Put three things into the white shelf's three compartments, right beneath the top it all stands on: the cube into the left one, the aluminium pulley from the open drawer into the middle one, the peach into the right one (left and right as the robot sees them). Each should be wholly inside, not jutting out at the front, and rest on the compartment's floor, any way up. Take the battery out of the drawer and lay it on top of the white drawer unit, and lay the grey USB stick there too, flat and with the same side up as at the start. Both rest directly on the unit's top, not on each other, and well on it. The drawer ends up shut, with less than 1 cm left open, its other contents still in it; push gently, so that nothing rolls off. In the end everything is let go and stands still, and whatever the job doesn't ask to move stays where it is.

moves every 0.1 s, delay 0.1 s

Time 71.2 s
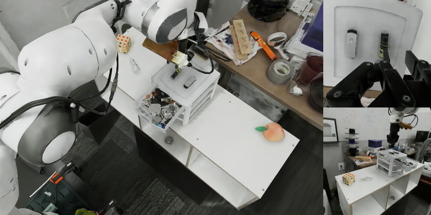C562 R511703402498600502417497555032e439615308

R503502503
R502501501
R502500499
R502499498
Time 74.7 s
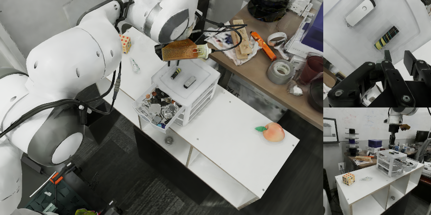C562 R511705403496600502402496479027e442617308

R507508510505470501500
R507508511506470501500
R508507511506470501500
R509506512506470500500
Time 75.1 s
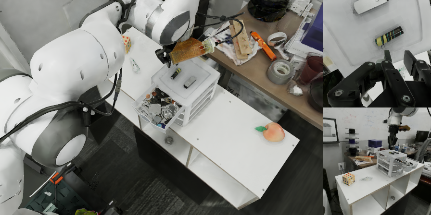C562 R510706403494600503412496452027e443617307

R509505513506471500495
R509505514506472500495
R510505514505476501500
R510504513505480501500
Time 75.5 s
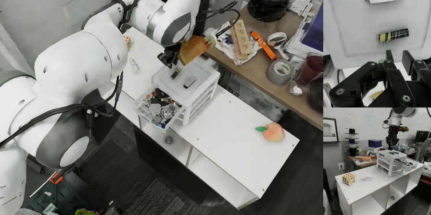C562 R510707404493600503426497433023e444618307

R510503511504486501500
R509503510504491501500
R508502509503493501500
R507501509503495501500
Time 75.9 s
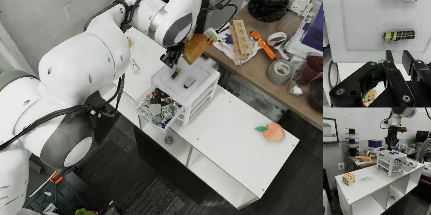C562 R511708405493600503435498424023e445619307

R507501509503495501500
R507501509503495501500
R507502507503496501500
R506502505502497501500
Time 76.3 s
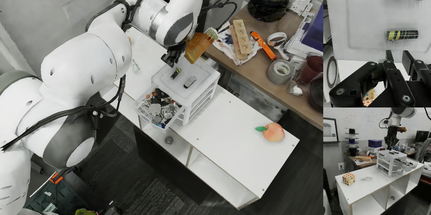C562 R512708406492600505438499421023e446620307

R503502504
R500500503
R498499502500498500500
R497499500
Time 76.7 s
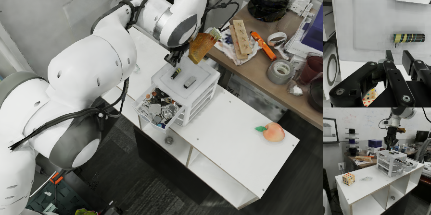C562 R513708407491599506440500420023e448621308

R498499499
R499499498499498500500
R499500498
hold
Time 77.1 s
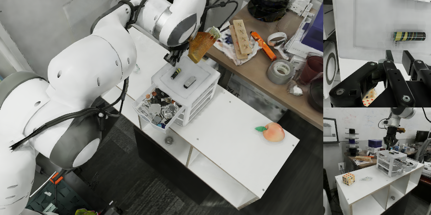C562 R513708407491599506441500419023e448621308

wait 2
R500505499
R499509499
R499510499
R499512499
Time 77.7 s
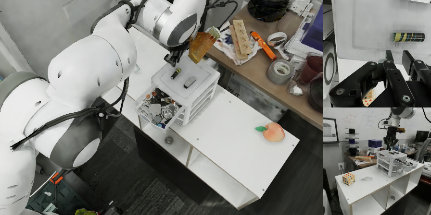C562 R513709407491599505442499419023e448622308

R500512499
R500513499
R500511500
R500512500502500499495
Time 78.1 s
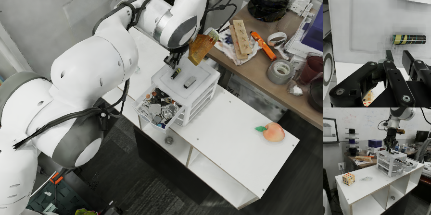C562 R512712407490599504442498419023e449622309

R501512500502500498495
R501510500
R501507499
R501505499
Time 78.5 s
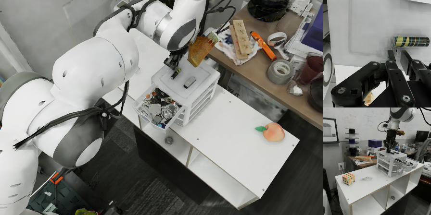C562 R512714407490599505442498418017e449623309

R501504499
R501503499
R501503499
R500502498
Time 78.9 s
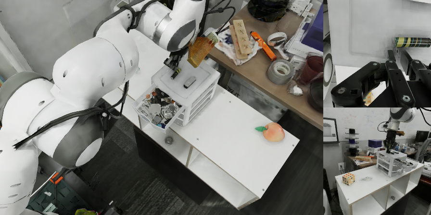C562 R513715407491599505442499418017e449622309

R500501497
R500499497
R500498496
R500498497
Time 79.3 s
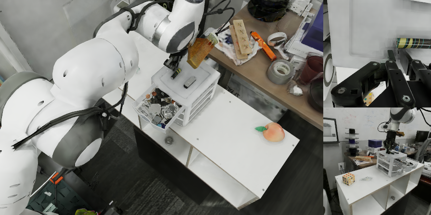C562 R513715407492599506442500418017e449622308

R500498498
hold
hold
hold
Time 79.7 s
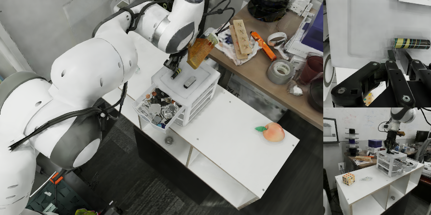C562 R513715406492600506442500418017e448621308

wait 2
R501500502
R501500503
R501500503500500501482
R501500503500500501482
R501500503500500501486
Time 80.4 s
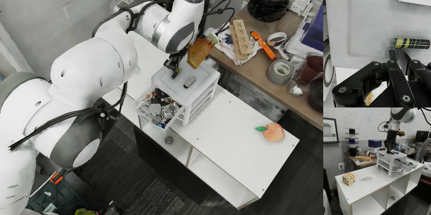C562 R513715406492600506442500418004e448621308

R501500503500500501495
R501500503
R501500503
R501500503
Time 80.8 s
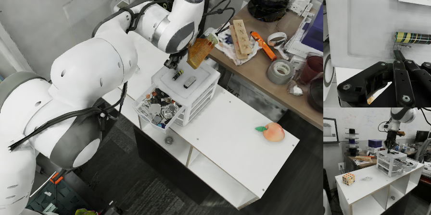C562 R513715406492600506442500418000e448621308

R501501503
R501501503
R500502502
R500501502
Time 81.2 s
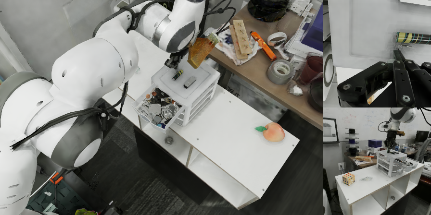C562 R513714407492599506442500418000e449622308

R497499503
R494497504
R492494505
R490492505
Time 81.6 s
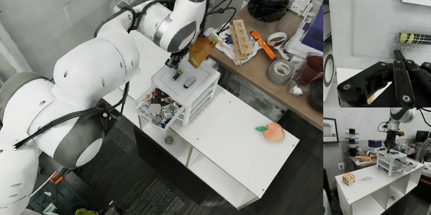C562 R513715407491599506442500418000e449623309

R489486503
R489481500
R489480498
R490480496
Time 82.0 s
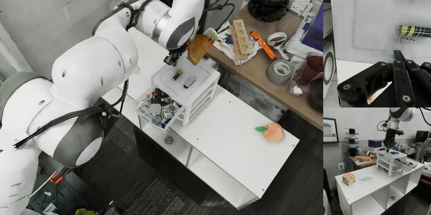C562 R512711409491599506443500418000e448622309

R491485496
R492490496
R492494497
R492495497
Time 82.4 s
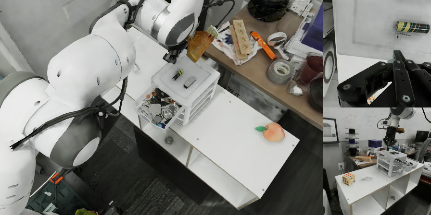C562 R511709408491599506443500418000e448621308

R492496497
R492496497
R493496497
R494497496
R496498496
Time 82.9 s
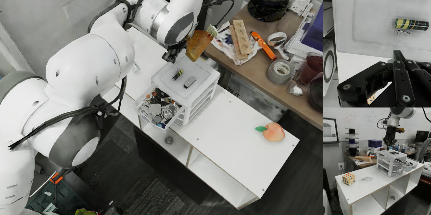C562 R510708409491599506443500418000e447621308

R498500496
R499501498
hold
R502501501
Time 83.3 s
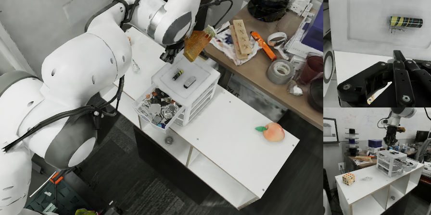C562 R509707407491599505442499418000e446619307

R503501502
R503501502
R503501502
R503501502
R502501501
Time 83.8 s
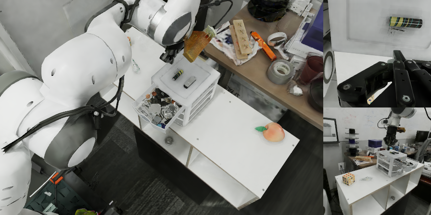C562 R509707407491599506442499419000e446619307

R501501501
hold
hold
R504502497500502500517
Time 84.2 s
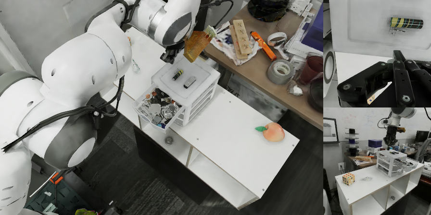C562 R509708407491599506442500419000e446619307

R508502493500503500517
R511504489500504500532
R512505487500505500523
R509508489500504501515
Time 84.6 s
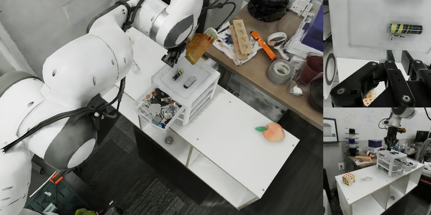C562 R512709405492599506440500420029e447619307

R505509491500503501506
R502507495
R500507497
R499507499
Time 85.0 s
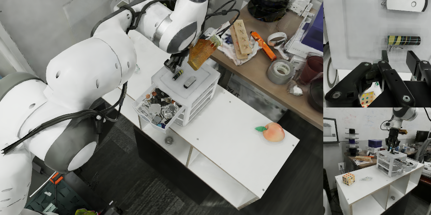C562 R514711403491599506438499422035e447619306

R499508499
R500508499
R500509500
R501507500
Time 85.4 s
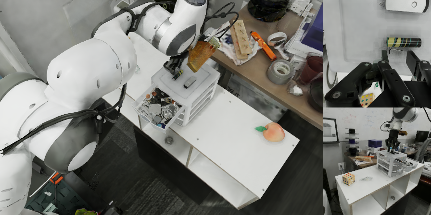C562 R513714403491599506438499422035e447619306

R501505500
R501503501
R501502501
R501501501
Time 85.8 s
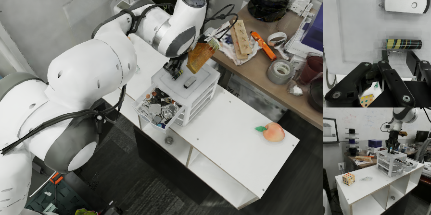C562 R513714403491599506438499422035e447619306

R501501501
R501501501
R501501501
R501501502
R500501502
R500500502
R500499502
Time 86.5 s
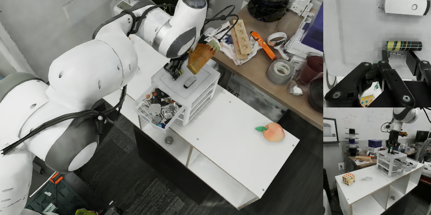C562 R513715402491599506437499422035e448620306

R500499502
R501499502
hold
hold
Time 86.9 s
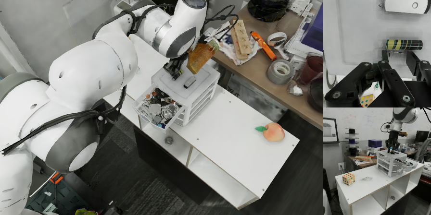C562 R513715403491599506437499422035e448620306

hold
hold
hold
hold
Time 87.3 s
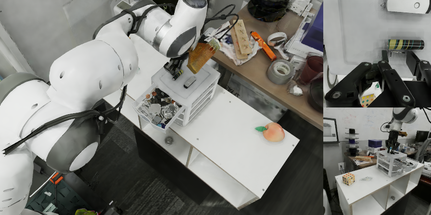C562 R514715403491599507437500422035e448620306

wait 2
R500499498499500500494
R500499497499500500494
R500500497499500500480
R500500497499500500485
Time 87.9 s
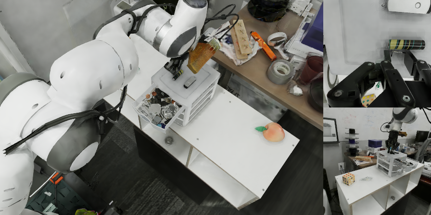C562 R514715403491599507437500422026e448620306

R499500497499500500488
R499500497499500500495
R499500497499500500495
R499500497499499500495
R499500497
R500500498
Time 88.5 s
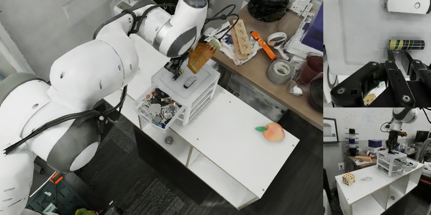C562 R514715403491599507437499422019e448620306

R500500498
hold
hold
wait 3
R499493500
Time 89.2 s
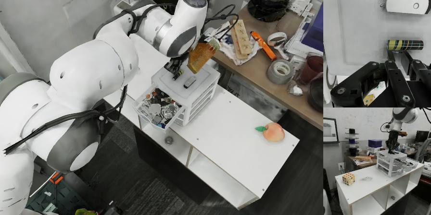C562 R514715403491599506438499422019e448620306

R498487500
R496481500501502500490
R495476500501504499490
R493473497501510499490
R491471494501515500490
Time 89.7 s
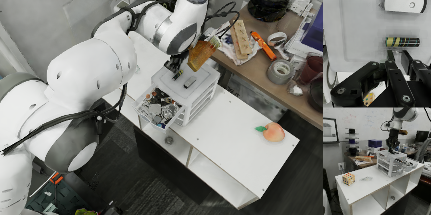C562 R513710403492599506436499423019e447618305

R485476484501521500490
R479482474502525501490
R473489464502528501490
R472494459503530500490
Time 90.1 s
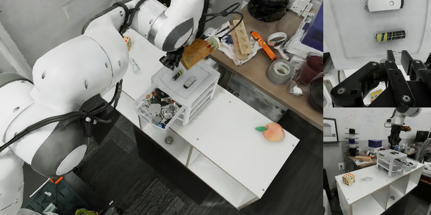C562 R511705399493600506424499435019e443614302

R471498455503531500490
R470499454504531500490
R470500453504531500490
R470501453505531500490
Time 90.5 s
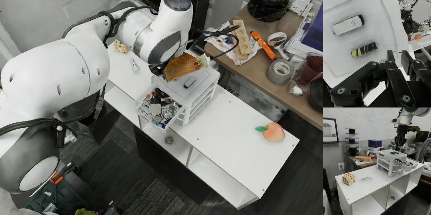C562 R504705387495600508407499462019e434605293

R472505458505531499490
R474509462505531499490
R479516471505531499490
R484521478505532500490
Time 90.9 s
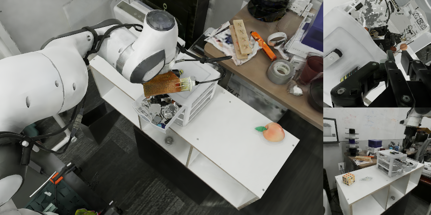C562 R497708376499600509400500490019e426600285

R489526486505530500490
R493529492505528500490
R496527496504522499490
R498523499504516499490
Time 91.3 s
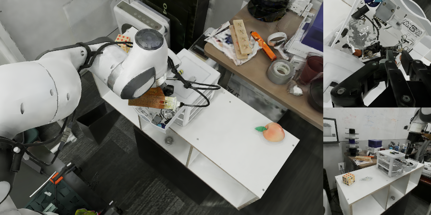C562 R494717372501599511401500516019e424599284

R499522501503511499490
R501520502503507499490
R502516503502505499490
R502514503502504499490
